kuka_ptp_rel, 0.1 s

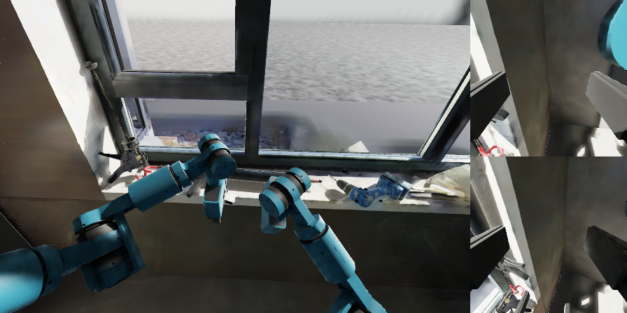R joints 137 -115 56 80 -1 -107 -44, 540 -99 120, 42 13 -90, -91 10 -41, 72. L joints -140 -109 149 -68 -26 102 32, 563 51 121, 17 -2 -98, -98 10 -18, 72. Torso joints 173. Base. Camera 56 0 708, 81 -1 -59, 0 -100 1

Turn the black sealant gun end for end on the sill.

SET_base({forward 4.7, left -1.7, turn_left 0.00})
